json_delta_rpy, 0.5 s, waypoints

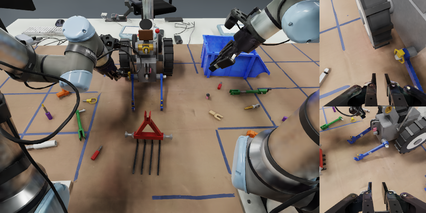R 431 -225 207, 23 53 -82, 93 -38 1, 22. L 532 152 97, 51 -12 -85, -35 -93 -8, 18. Camera -127 -1 562, 71 -5 -70, -5 -100 1

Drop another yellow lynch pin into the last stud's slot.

{"right": {"position": {"x": 0.0, "y": 0.1, "z": 0.1}, "rotation": {"roll": 0.0, "pitch": 0.1, "yaw": 0.0}}, "left": {"position": {"x": -38.8, "y": 122.4, "z": -14.9}, "rotation": {"roll": 11.7, "pitch": 22.1, "yaw": -44.6}}}
